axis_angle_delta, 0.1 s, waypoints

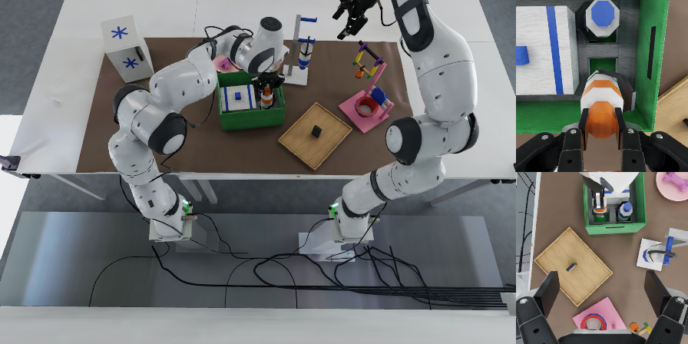R 460 -240 505, -3 44 -90, 100 8 0, 86. L 433 -22 205, 1 0 -100, 11 -99 1, 29. Camera -310 20 1193, 36 -1 -93, 1 -100 1

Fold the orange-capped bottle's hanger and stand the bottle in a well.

right position: 0.0 0.0 -0.1; rotation: 0.19 0.21 -0.96 0.3; gripper: 8.6
left position: 0.6 -0.3 0.0; rotation: 0.06 -0.99 -0.15 0.7; gripper: 0.0
